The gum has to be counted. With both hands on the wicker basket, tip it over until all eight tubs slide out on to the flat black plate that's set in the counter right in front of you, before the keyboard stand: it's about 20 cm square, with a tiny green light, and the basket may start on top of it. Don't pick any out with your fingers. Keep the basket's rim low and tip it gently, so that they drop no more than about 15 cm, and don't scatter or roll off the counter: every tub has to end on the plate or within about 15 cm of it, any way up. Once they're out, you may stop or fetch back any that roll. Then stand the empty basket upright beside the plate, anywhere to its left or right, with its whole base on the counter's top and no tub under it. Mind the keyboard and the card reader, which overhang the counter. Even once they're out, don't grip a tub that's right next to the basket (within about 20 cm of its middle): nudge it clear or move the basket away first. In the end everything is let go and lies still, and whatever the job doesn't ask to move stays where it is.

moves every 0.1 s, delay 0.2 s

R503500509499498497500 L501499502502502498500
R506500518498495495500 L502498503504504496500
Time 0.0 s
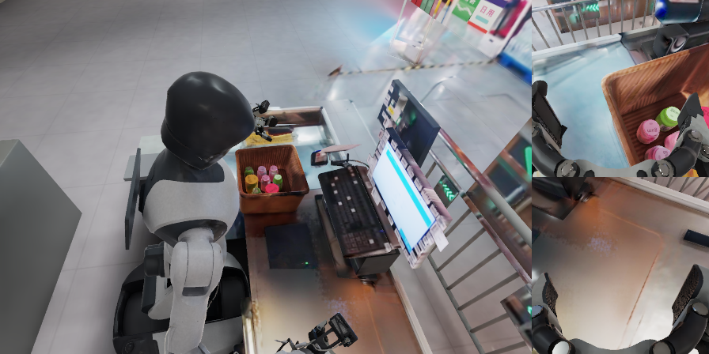C549 R551718292570557542551501414121e443727279 L513717513593529477477498403121e411736474

R508501529498492492500e492495497 L503497505507506493500e493493511
R509501535497491491500e492496497 L503497506508507492500e457466531
R503505526497493495500 L500504504506505497500
R503502527498493494500 L500508502507506498500e457453534
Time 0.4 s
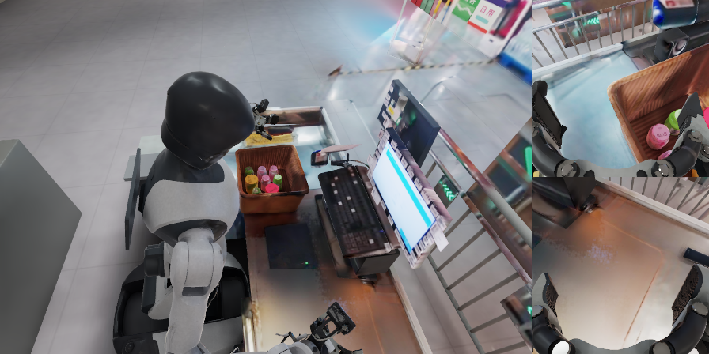C549 R554718300573551546556493418121e442728280 L514714515594521474471508404121e409733477

R504502532497492492500 L501507503508507496500
R503502537497491491500 L501508504509507496500
R501502537498491491500 L501507504509507496500e492471522
R500503538498491491500 L501504504509507496500e497476520
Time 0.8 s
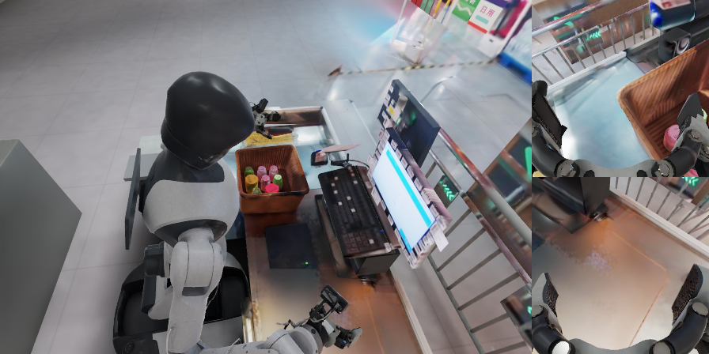C549 R556719312572547551564483425121e442729282 L515714517593517468465521409121e395718489

R500503538498492491500e497506508 L502505505509506496500
R498503539498492491500e495504506 L502504505509506495500
R494506539497491492500 L503502504508506494500e507489514
R494506540497490491500 L503501505509507494500e505482517
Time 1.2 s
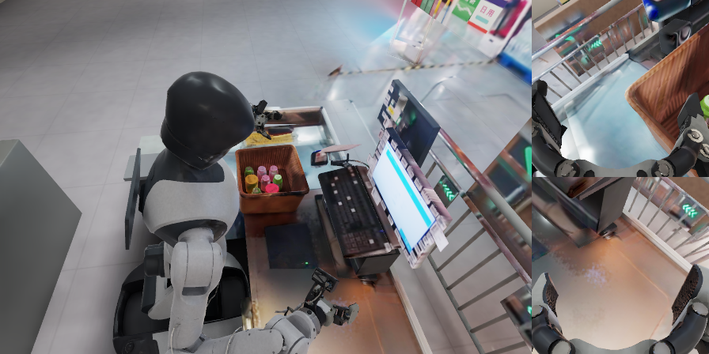C549 R556720326572539557569471433121e441733287 L516715519591514462459536416121e394710496

R494504539498491491500 L502505504510507496500
R493503539499491491500e495497498 L502505504509506496500
R492503539498491491500e494492489 L502504504509506495500e506476517
R492508524497494496500 L502503503506504497500e502475515
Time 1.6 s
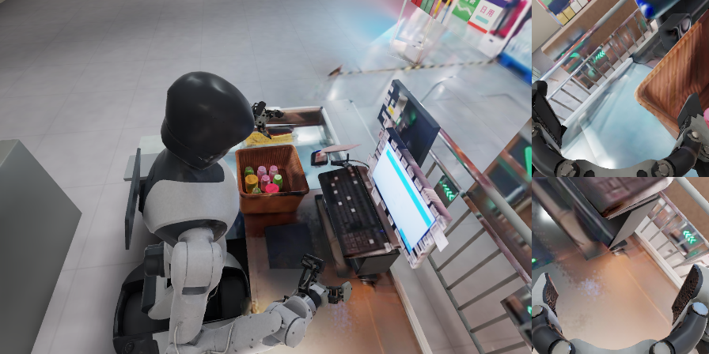C549 R554722341569532564571458444121e440736291 L517715520588512455455551426121e397705502

R492506525498494496500 L500508501506504499500
R492505531497493493500e500492488 L500506502508505497500
R489505538498491492500e502489484 L502505504510506496500e511484512
R490507524497493495500 L502502503506504497500e508487509
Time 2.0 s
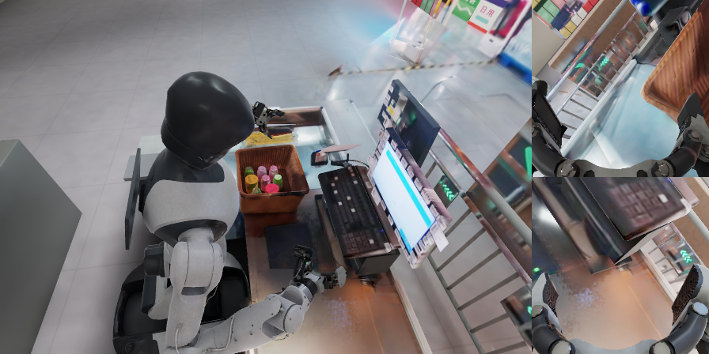C549 R552724350567530568572451451121e439735290 L517715521586511451455560434121e399699506

R490507524498494495500 L500506502506504499500
R489506530497493493500 L500507502509505497500
R486507537498491492500e509495492 L502506503510506496500
R492503524499494495500e508494490 L502503502506504498500
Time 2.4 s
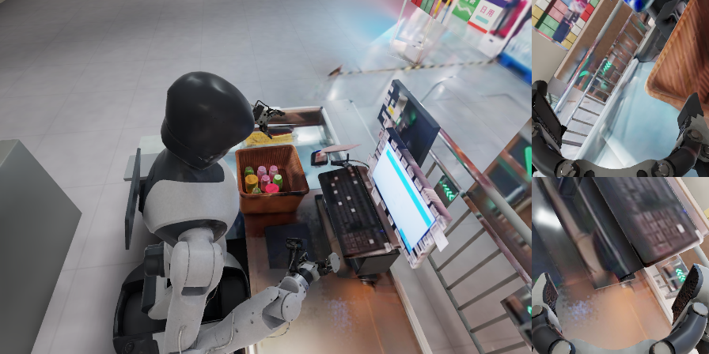C549 R548726363562525574570441461121e439732286 L518717523583513446454570446121e403694510

R490507523497493495500 L501504502506504498500
R488506529497492492500 L501505502509506496500
R485507535497491492500 L501506503510506496500
R490504523498495495500 L501503502506504498500
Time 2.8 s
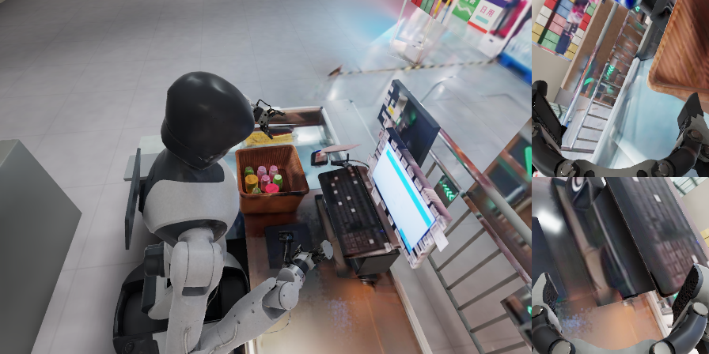C549 R544728375557521579567432470121e442731284 L518718524580515441454578458121e407691513

R490504522498494494500 L501504502506504499500
R487506528498492492500 L501506502509506497500
R484508534497491492500 L500507502511507496500
R483508534497491491500 L500508502511507497500
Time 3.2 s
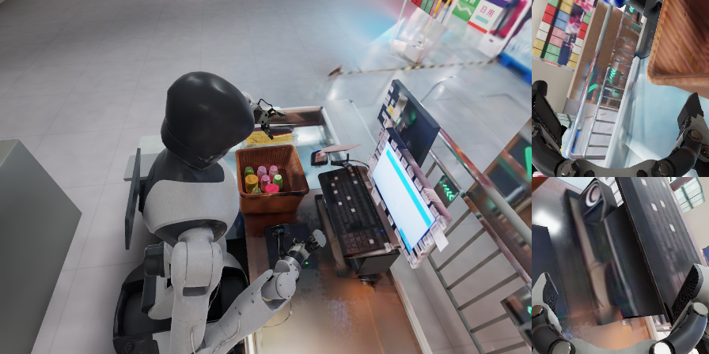C549 R540730385552519584562425478121e445732284 L519720524576518438455584470121e411688515

R482507533497491490500 L500508501511507497500
R482508531497491491500 L500508501511506497500
R482507532497490491500 L499509501511507497500
R482507532497490491500 L498509500511508497500e514482505
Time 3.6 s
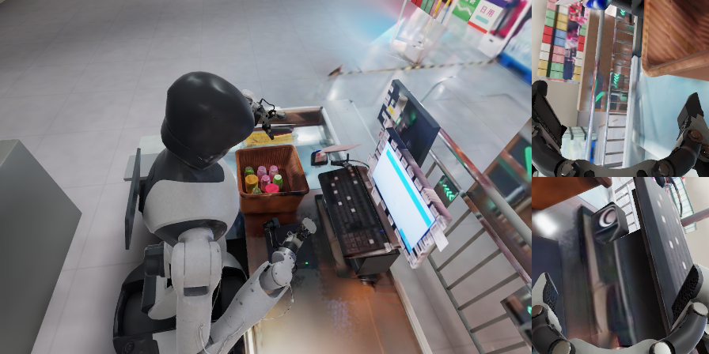C549 R533734398543517589553416490121e450734286 L518723525571524434458590489121e416684517

R483506528498492492500 L499508501510507498500e513484505
R482506528498491491500 L497511500511507499500
R480508530497490490500 L497512499512508498500
R484506524497492492500 L498509499509507498500
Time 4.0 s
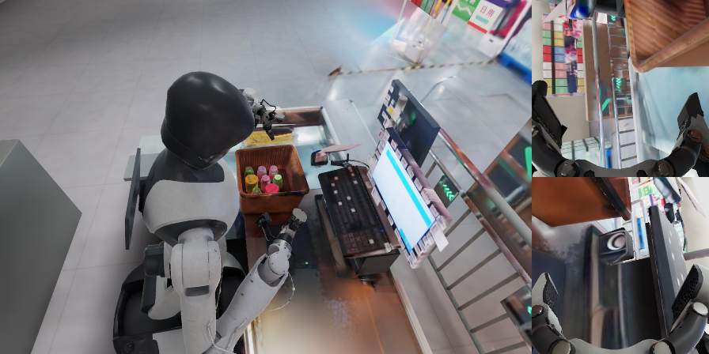C549 R527737408535516592544410499121e455736288 L518726525566531431461592504121e420680519

R483506524497491491500 L497510498510508497500
R480508527496489488500 L495514496512510496500
R484506520498492492500 L496510497508508498500
R485505518498492492500 L494512495508508498500
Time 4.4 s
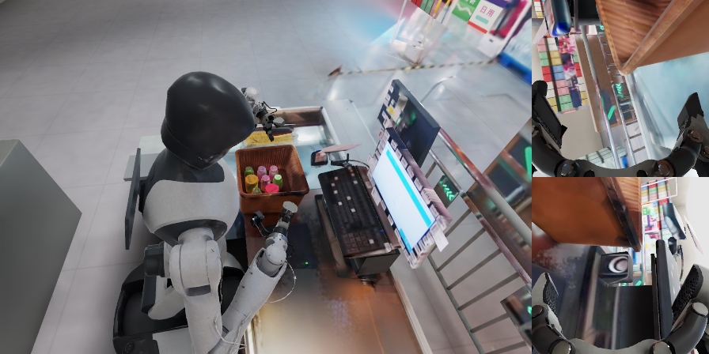C549 R518741419524517596529405510121e461737292 L516731524557542429467591527121e422682519

R483507519497490490500 L492515493509510498500e503495501
R485505516497492492500 L492514493507509499500
R494501508499496496500 L492512494505507499500
R498500503 L492510493504506499500
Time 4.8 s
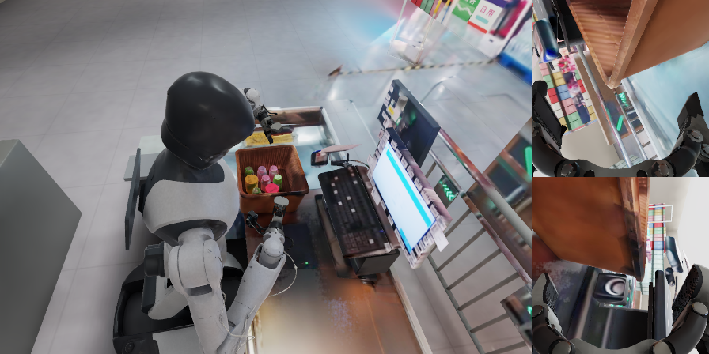C549 R512743426515519597516403516121e466738295 L514736522551548428473588540121e423682519

L491511493503505500500
L492509495502504500500
L493508496501503500500
L495507496501503500500
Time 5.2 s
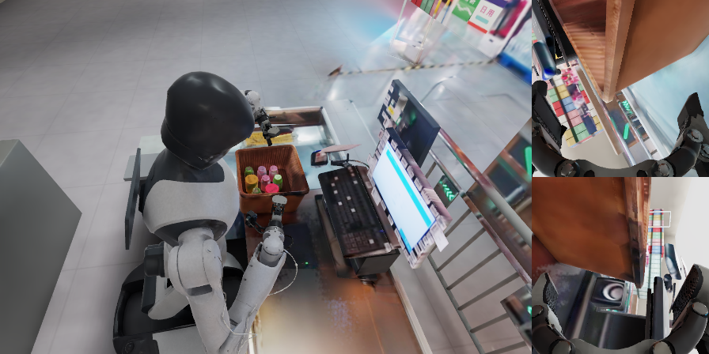C549 R511744428513519597512402518121e467738296 L510740519545552427479585548121e423682519

L495506496
L496505496501502500500e501493501
L496505498
L497504498501502500500
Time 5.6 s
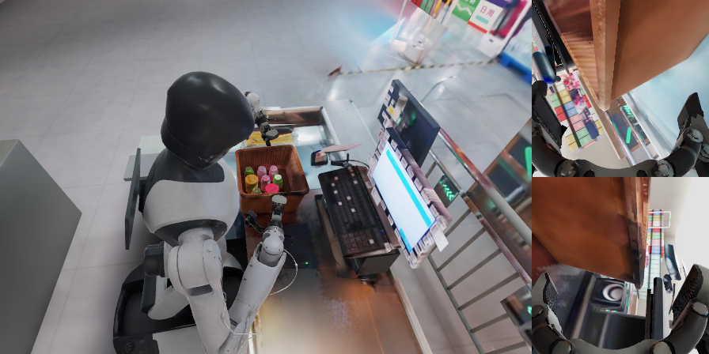C549 R511744428513519597512402517121e467738296 L509742518543552426481585549121e423682519

L498503498
L499502498
L499501499
L499501499
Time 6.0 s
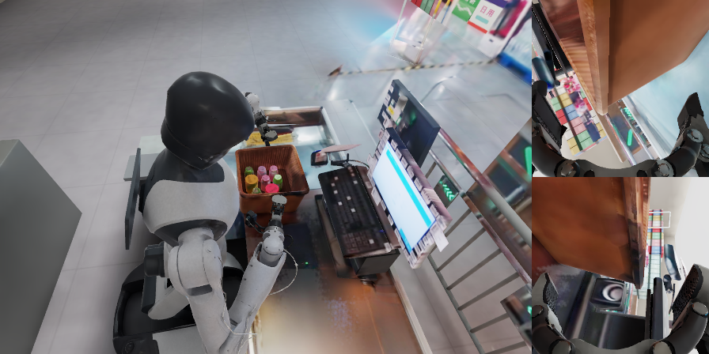C549 R511744428512519597512402517121e467738296 L508744517541553426482584551121e423681519

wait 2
R500506509500502500500 L494505493498502501500
R499512518500503500500 L489510487496504501500
R497513524500503500500 L487513483493504501500
R498512524500504500500 L488513482492504501500
R498509524501503500500 L490512484493504502500
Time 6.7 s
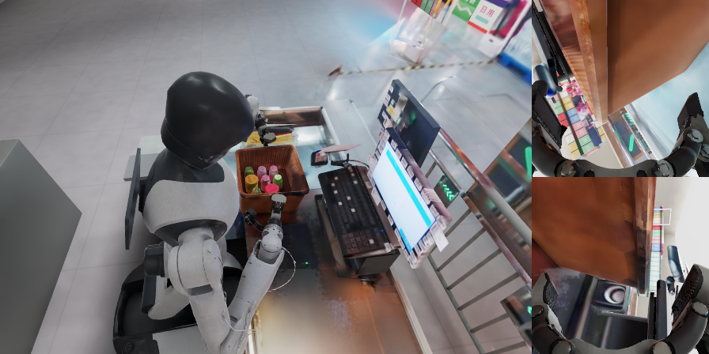C549 R511747432515519597512402517121e467740300 L505746514538551423484586548121e423682519

R497507521501502500500 L494509485493503501500
R498505517e508502511 L496506489495503500500
R499502514e511500508 L496505492497502501500
R499502511 L497503493498502501500
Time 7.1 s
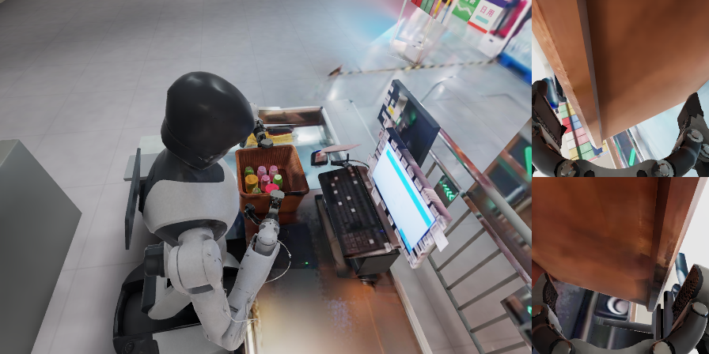C549 R510751441519518596512402516121e466743307 L502750507534543416485590540121e424685519

R499501507 L498502495
R500501506 L500501495
R500500506 L501501495
R500500504e508498501 L501501496
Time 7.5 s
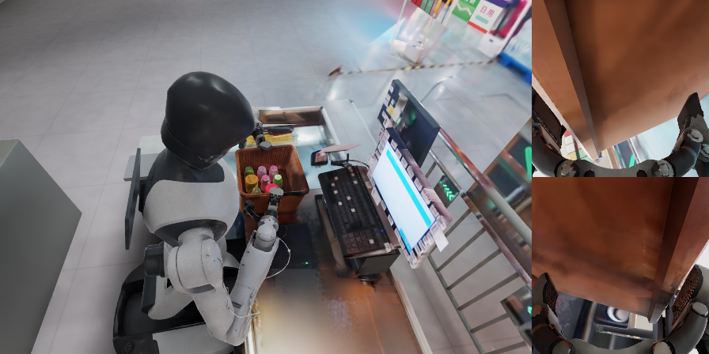C549 R509751445519518596512402516121e469743310 L500752505532541414485591538121e426684519

R500500503e509498500 L500501496
R499501503 L500501495
R498500503 L499501494499500500500
R497500503 L499501494
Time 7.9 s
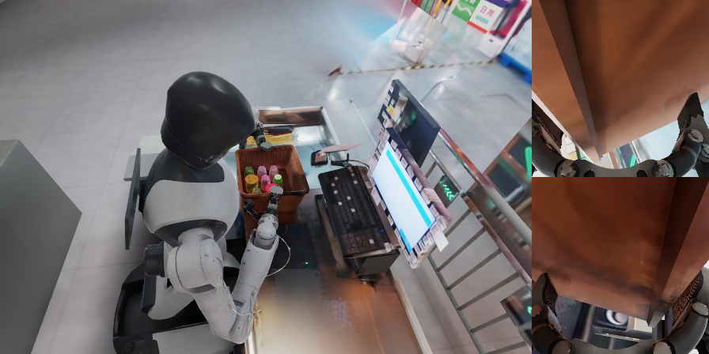C549 R509751447519518596512402516121e471743311 L501752503532541415485591538121e426684519

R496499503 L499501493497501500500
R495498503501499501500 L499500491497502500500
R496498503e505499500 L500501491e504499500
R496498503e505499500 L499501491e504499501
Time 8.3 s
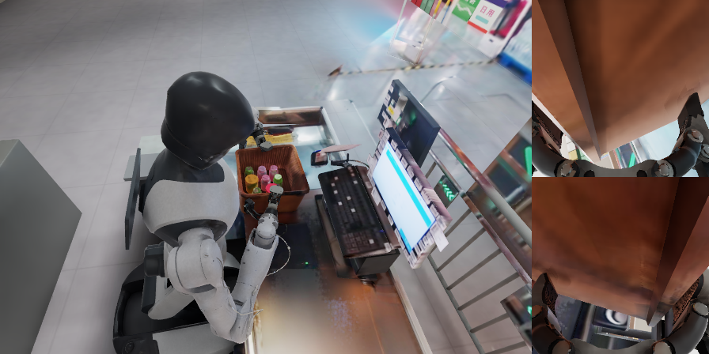C549 R510751447520519596512402517122e471743311 L501752504533541415485591538121e426683519

R495498503 L499501491
R495498502 L500501491
R495498502 L500501491
R495498502 L500501491
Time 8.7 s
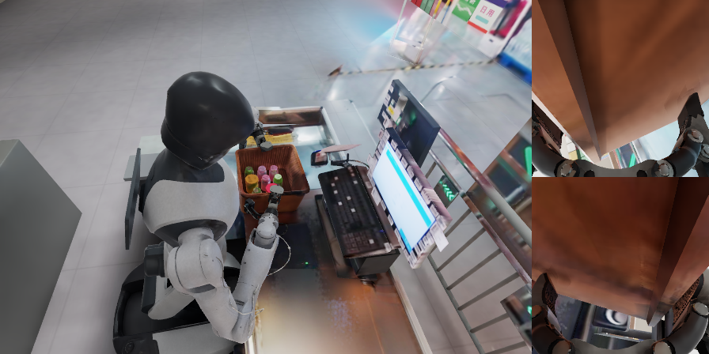C549 R510751447520519596512402516122e472743311 L501752504532541415485591538121e426683519

R495498502 L500501491
R495498502 L500501491
R497500499500500501500 L499501495499501500500
R499501496 L499501499
R499503497 L499502499
R500505498 L500504499
R499504500 L500502497
R497502501 L500501495
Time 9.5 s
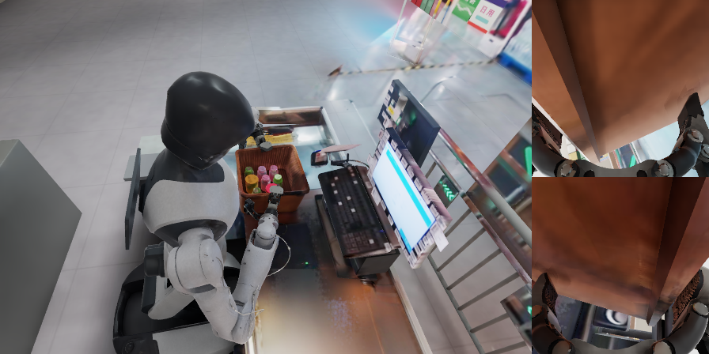C549 R509751447519518596512402516121e472743310 L501752504532540414485591538121e427683519

R497499502 L500501494
R496498502501499500500 L500500493498501500500
R495497503 L500500492497502500500
R494496503 L500500491497502500500
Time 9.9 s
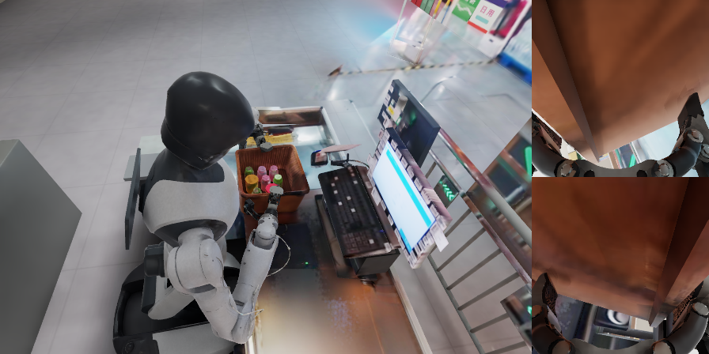C549 R509752447520519596512402516122e472743311 L501753503532541415485591538121e427683519

R493494504502499501500 L501500489497502500500
R492492505503498501500 L501499488497502500500
R492490506503498501500e504499501 L502498487497502499500
R491487507504498501500e504499502 L503498486496502499500
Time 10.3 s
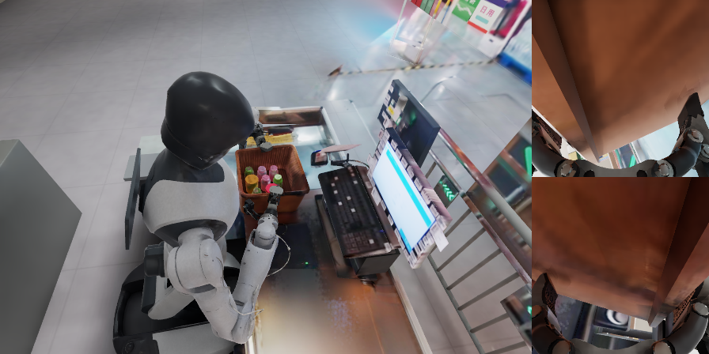C549 R509752447520518596512402516122e472743310 L501752503532541414485591538121e427683519

R492475497504498502500 L503485477496502500500
R493463488504497503500 L504472468496502501500
R495461478505498503500 L504472458495502502500
R496469472504498504500 L503480453495502502500
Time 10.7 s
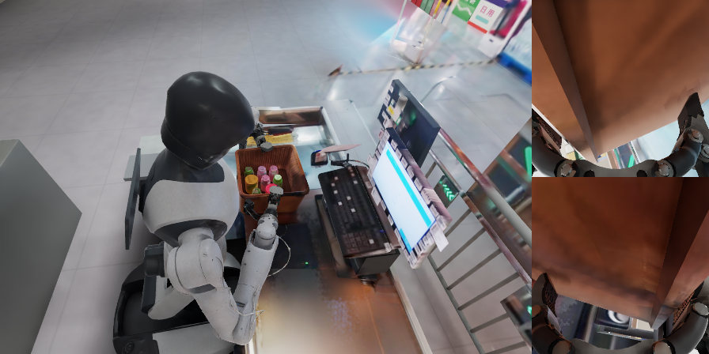C549 R509750445519520596514402517122e473742308 L501750501532541415483591538121e426681520

R494480479503497504500 L500487459495503502500
R495482479504497503500 L500488459495503502500
R495482474504498505500 L502488454495503503500
R496481471503498505500 L502487451495503503500
